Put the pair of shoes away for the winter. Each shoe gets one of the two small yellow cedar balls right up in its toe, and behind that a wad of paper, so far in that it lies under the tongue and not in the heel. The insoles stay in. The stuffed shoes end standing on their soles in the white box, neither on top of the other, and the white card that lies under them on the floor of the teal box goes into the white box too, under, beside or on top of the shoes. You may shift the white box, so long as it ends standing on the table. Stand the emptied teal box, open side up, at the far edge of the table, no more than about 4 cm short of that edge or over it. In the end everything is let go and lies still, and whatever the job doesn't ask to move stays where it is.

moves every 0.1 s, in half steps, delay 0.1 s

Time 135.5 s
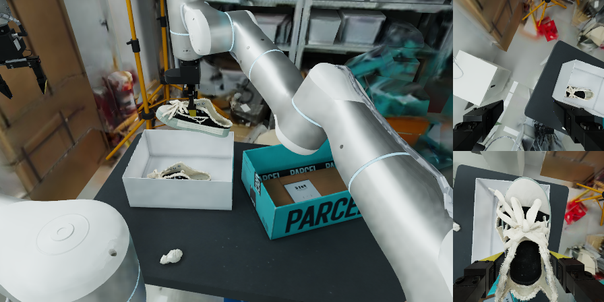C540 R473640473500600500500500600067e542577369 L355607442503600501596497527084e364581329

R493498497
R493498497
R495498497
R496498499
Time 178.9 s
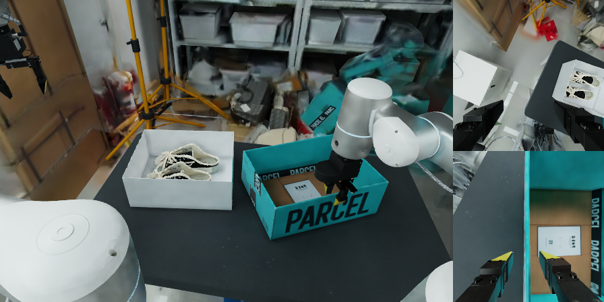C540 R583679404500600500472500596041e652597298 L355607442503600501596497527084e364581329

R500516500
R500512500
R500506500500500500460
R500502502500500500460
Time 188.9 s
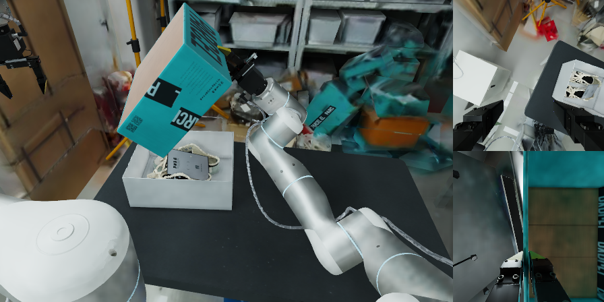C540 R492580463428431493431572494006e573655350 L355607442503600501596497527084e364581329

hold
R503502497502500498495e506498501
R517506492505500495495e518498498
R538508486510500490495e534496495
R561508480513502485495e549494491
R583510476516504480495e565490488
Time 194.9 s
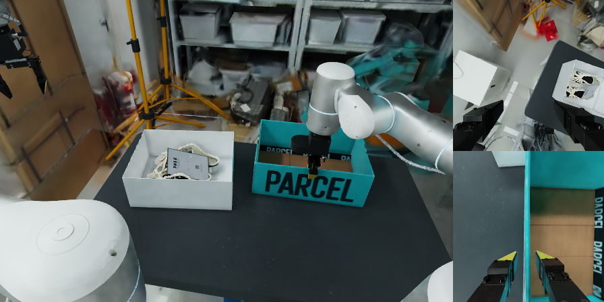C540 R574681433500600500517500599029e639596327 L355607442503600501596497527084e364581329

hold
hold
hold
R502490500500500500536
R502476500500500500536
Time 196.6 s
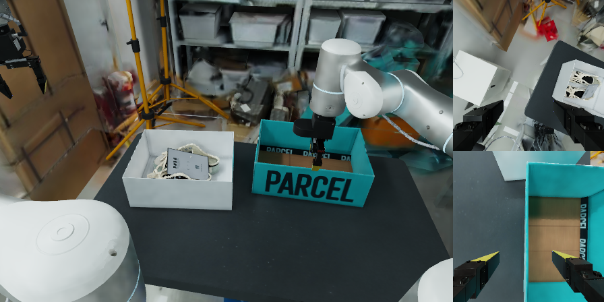C540 R573664433500600500517500599084e639590326 L355607442503600501596497527084e364581329

R502496498
R502496498
R502496498
R502496498
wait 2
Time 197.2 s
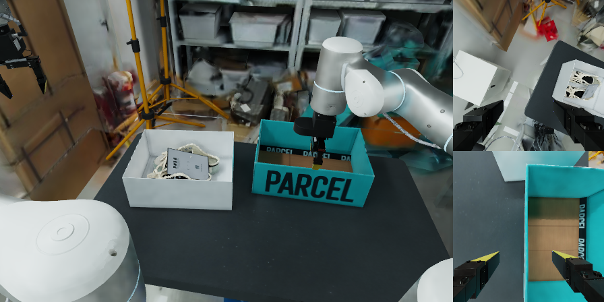C540 R574664433500600500517500599084e639590326 L355607442503600501596497527084e364581329

hold
hold
hold
hold
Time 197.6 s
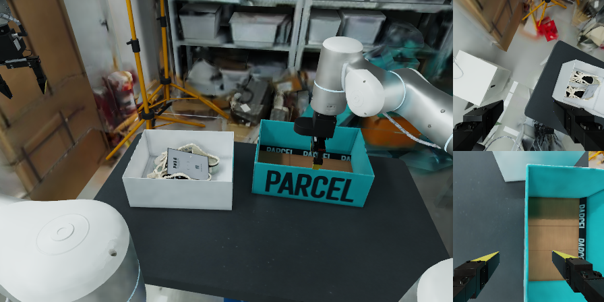C540 R574664433500600500517500599084e639590326 L355607442503600501596497527084e364581329

hold
hold
hold
hold
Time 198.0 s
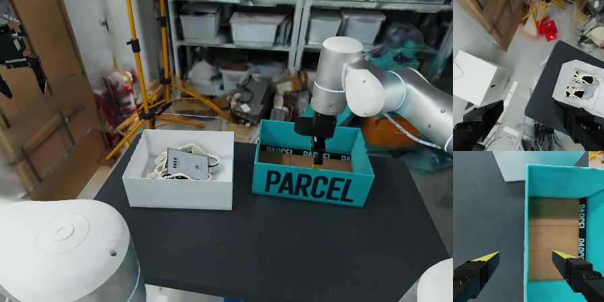C540 R574664433500600500517500599084e639590326 L355607442503600501596497527084e364581329

hold
hold
hold
hold
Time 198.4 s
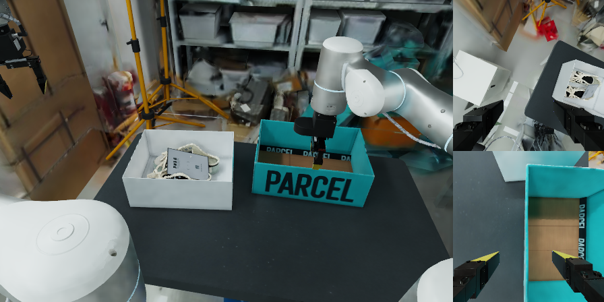C540 R574664433500600500517500599084e639590326 L355607442503600501596497527084e364581329

done
